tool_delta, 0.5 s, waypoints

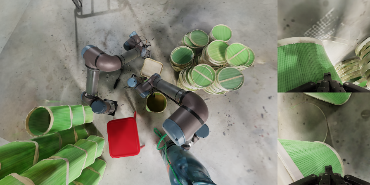R -41 950 301, 26 90 35, -90 36 -24, 0. L 37 950 528, 56 59 -58, 81 -23 55, 0. Camera 1137, -10 98 16, 100 10 0

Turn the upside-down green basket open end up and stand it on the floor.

R443559473474481516500 L517451433527539481500
